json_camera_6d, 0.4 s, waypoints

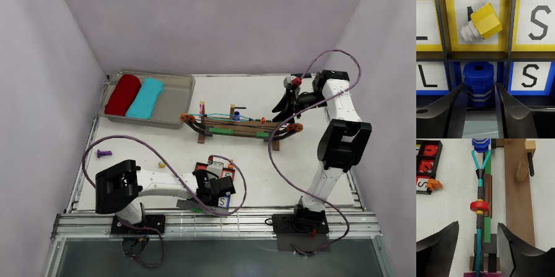R 257 -94 899, -91 14 39, 13 -81 58, 43. L 2 236 927, 10 15 98, 98 18 -13, 29. Camera 944, -2 -50 -86
{"right": {"position": [0.257, -0.094, 0.899], "rotation": [-0.394, -0.576, -0.716, 0.127, -0.806, 0.578], "gripper": 0.043}, "left": {"position": [0.002, 0.236, 0.927], "rotation": [0.194, -0.972, 0.129, 0.976, 0.178, -0.126], "gripper": 0.029}}

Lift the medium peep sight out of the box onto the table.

{"right": {"position": [0.257, -0.094, 0.899], "rotation": [-0.394, -0.575, -0.717, 0.127, -0.806, 0.578], "gripper": 0.044}, "left": {"position": [0.001, 0.234, 0.926], "rotation": [0.190, -0.973, 0.131, 0.977, 0.175, -0.122], "gripper": 0.000}}
